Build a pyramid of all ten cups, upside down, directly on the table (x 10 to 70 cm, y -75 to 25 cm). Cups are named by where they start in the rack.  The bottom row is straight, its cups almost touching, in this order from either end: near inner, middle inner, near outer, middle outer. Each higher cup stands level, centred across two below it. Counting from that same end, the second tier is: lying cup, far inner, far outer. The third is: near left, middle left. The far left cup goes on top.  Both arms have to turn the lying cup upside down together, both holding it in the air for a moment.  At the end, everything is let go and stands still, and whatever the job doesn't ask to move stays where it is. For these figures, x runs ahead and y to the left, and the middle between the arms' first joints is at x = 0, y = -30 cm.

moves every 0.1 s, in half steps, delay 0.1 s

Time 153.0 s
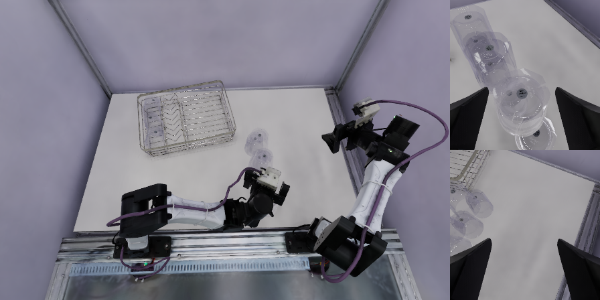C559 R586665371458534584589500545090 L536693342546517587589499454089

hold
L498478499
L498456499
L488422505498502501500
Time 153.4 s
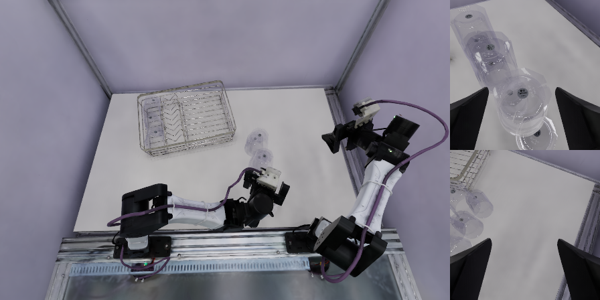C559 R586665371458534584589500545090 L536693342545518588589501454089

L478388510498504501500
L453398525495508503500
L433426536493510504500
L420472543490514512500
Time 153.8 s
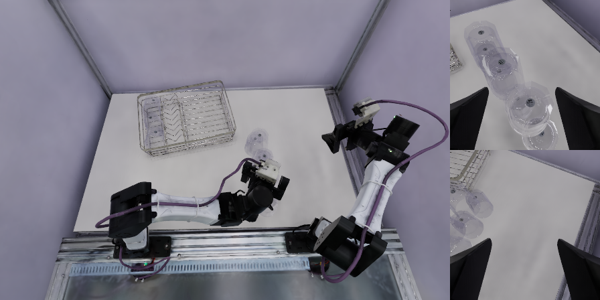C559 R586665371458534584589500545090 L531679346545518588589499455089

L416514537487518521500
L417532531486522525500
L420530528486524525500
L446516513491522516500
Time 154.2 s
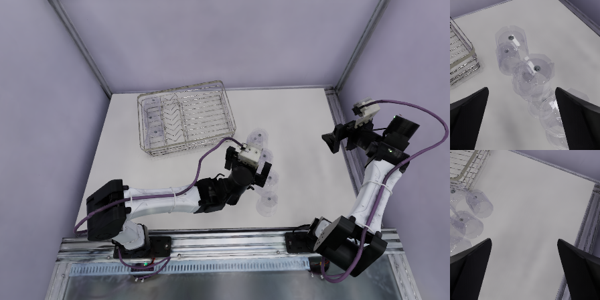C559 R586665371458534584589500545090 L517682354545527585588504452089

L447510511492522514500
L446512513492524514500
L428518524488524517500
L445510517492518514500
